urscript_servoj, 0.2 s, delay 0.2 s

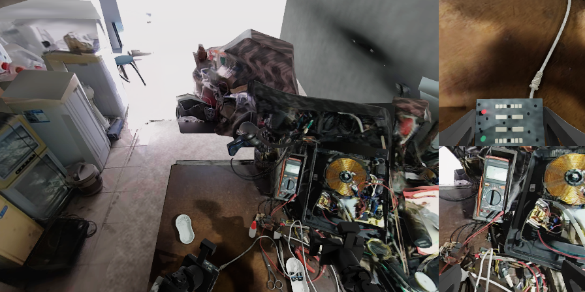R joints 31 -2 -4 125 -3 -27 -1, 439 -260 191, 92 -4 -40, -4 -100 1, 89. L joints -23 18 -16 -115 -4 50 18, 381 104 53, 48 -34 -81, -54 -84 3, 63. Torso joints -137. Base. Camera 156 62 827, 71 0 -70, 0 -100 0
servoj([0.5485, -0.0416, -0.0668, 2.1793, -0.0604, -0.4714, -0.0091]) # right
rq_move(2) # right
servoj([-0.4023, 0.3095, -0.2807, -2.0058, -0.0619, 0.8811, 0.3098]) # left
rq_move(76) # left
set_torso([-0.137])
set_base([0.000, 0.000, 0.0000])

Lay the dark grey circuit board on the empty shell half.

servoj([-0.2010, 0.5012, -0.3401, -1.8751, -0.0478, 0.7682, 0.5745]) # left
rq_move(192) # left
